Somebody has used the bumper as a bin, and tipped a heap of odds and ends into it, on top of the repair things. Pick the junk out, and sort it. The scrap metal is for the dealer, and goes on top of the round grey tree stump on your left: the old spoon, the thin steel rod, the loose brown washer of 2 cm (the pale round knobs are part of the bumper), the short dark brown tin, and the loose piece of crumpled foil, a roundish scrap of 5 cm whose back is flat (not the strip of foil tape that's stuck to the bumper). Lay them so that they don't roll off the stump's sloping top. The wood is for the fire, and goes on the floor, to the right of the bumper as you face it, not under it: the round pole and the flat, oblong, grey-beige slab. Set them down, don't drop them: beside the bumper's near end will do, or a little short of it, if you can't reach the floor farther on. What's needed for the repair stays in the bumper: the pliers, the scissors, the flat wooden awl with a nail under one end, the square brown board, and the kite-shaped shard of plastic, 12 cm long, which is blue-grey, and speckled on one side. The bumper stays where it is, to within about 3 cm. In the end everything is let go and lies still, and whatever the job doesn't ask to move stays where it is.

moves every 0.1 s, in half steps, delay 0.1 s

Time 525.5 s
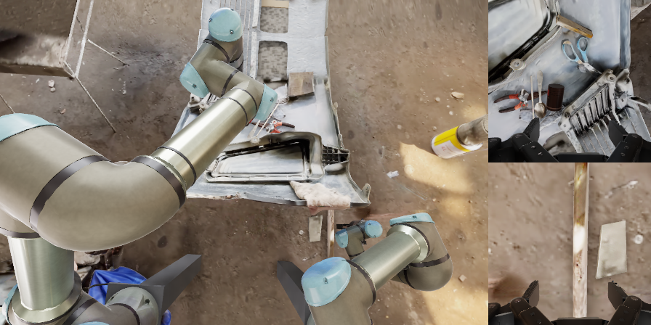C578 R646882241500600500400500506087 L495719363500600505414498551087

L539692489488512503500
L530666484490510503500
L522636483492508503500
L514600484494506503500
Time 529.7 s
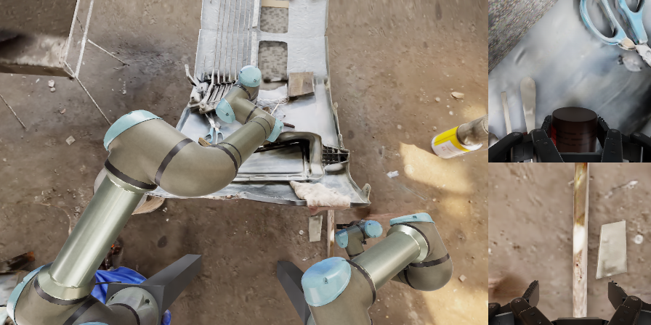C578 R646882241500600500400500506087 L502777359494599492419500558058

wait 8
L502482500
L502464500
L504438498
L507426495
L509402489
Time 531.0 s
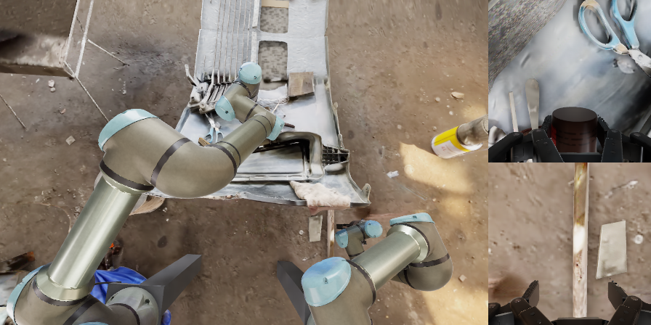C578 R646882241500600500400500506087 L502769358494599491419500558058

L508386487
L485378496503498490490
L465384506506498481490
L436396520511496472490
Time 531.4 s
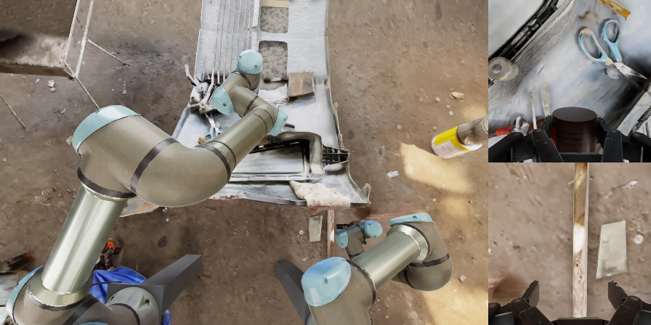C578 R646882241500600500400500506087 L500749357499600493418503557058

L425404527512494470490
L413412533512494466490
L413412533512494466490
L421418530512496468490
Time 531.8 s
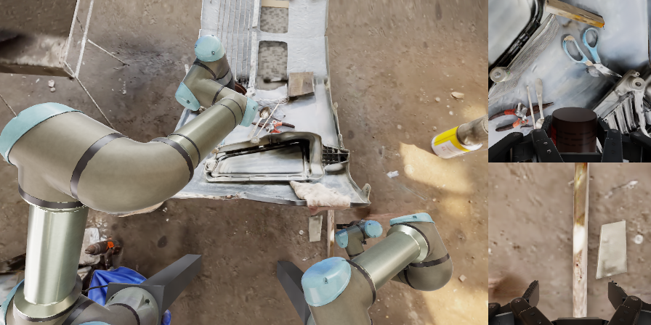C578 R646882241500600500400500506087 L485733363519598500418515555058

L429424527511496472490
L446442519507496479490
L458454515506496485490
L481476506503498492490
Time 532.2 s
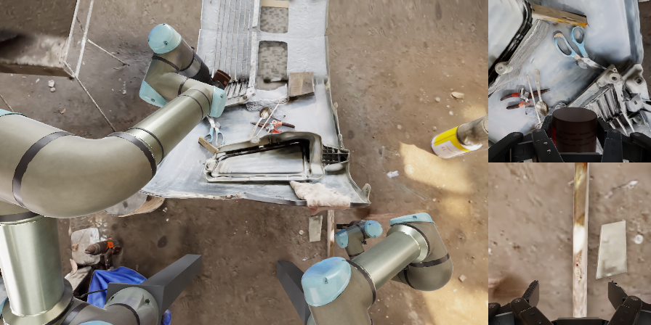C578 R646882241500600500400500506087 L474722367532594506419524554058

L492486503
L502496500
hold
L500496500
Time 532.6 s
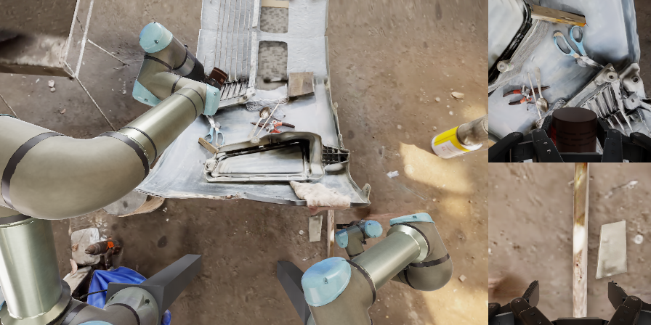C578 R646882241500600500400500506087 L473721367534594507420525554058

hold
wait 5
L483512506
L428548517502498504490
L349600531505496507490
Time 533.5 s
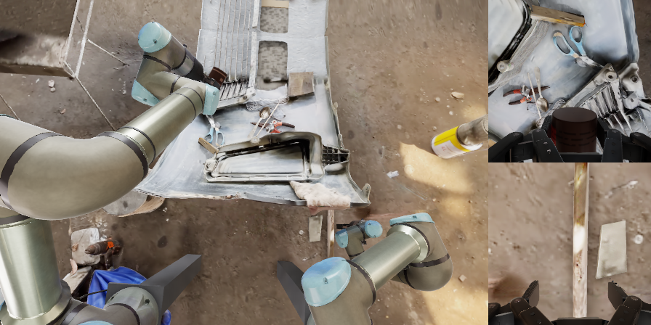C578 R646882241500600500400500506087 L469722368534594507420525554058

L266652529508494513490
L327614517505496509490
L290634498505496511490
L232672471504494514490
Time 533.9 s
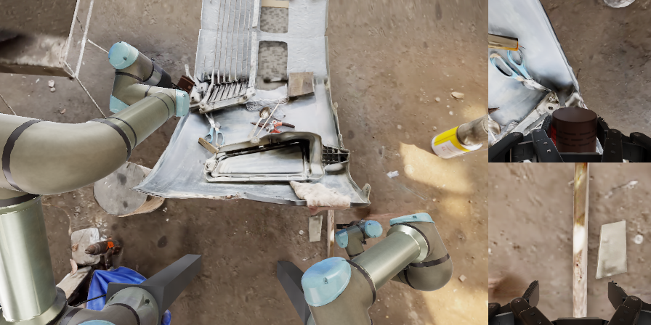C578 R646882241500600500400500506087 L436743372528595512417518553058

L262654469503494512490
L256662433501494512490
L224686387502494514490
L253666392500494514490
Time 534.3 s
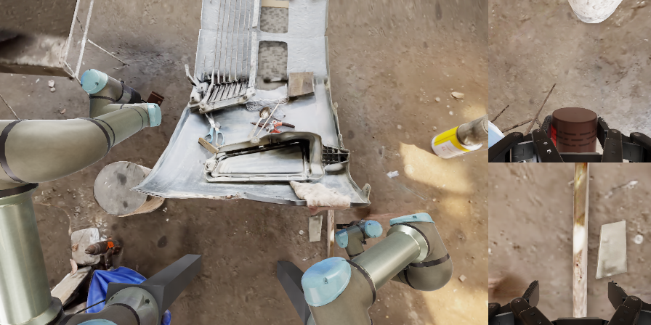C578 R646882241500600500400500506087 L383777360519597515413509549058

L281658362498496512490
L278670320498496512490
L304650337497496510490
L348634329497496510490
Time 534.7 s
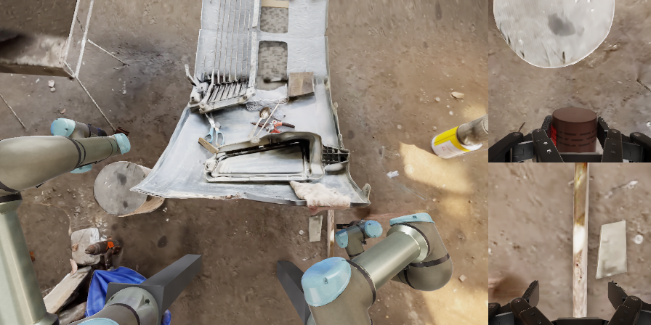C578 R646882241500600500400500506087 L343807330511598514412503547058

L364632313495496511490
L382616331495496509490
L424588360495498505490
L445574380497498504490
